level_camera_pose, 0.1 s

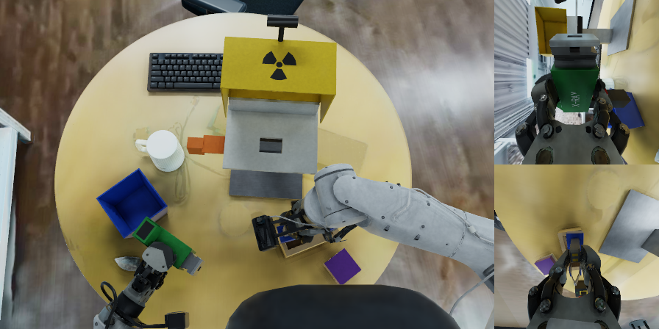R 102 898 158, -27 96 -7, -25 0 97, 19. L -163 821 94, 57 0 82, 1 100 -1, 66. Camera 1030, 0 94 33, 100 0 0
R526725290473596493475500597019 L459705274557500582501600499066

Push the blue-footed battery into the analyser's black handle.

R512725293472596498494500600000 L459705274557500582501600500030
